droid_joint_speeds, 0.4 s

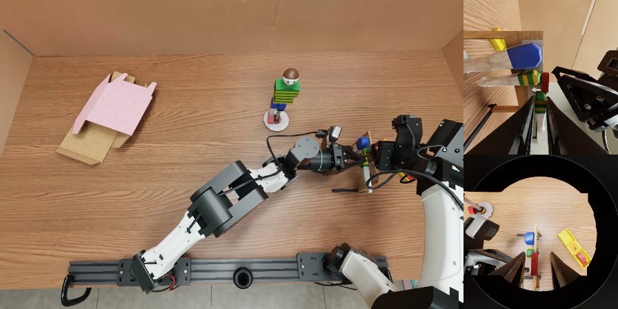R joints -30 71 54 -40 -15 -24, 291 -370 165, 60 -4 -80, -4 -100 2, 41. L joints -55 143 88 56 37 -91, 271 -325 126, -5 -100 2, -1 2 100, 19. Camera 55 32 784, 35 -1 -94, -3 -100 0

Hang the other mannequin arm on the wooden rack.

[0.00, 0.00, -0.04, 0.05, 0.01, 0.01, 0.57, 0.00, 0.00, 0.00, 0.00, 0.00, 0.00, 0.92]
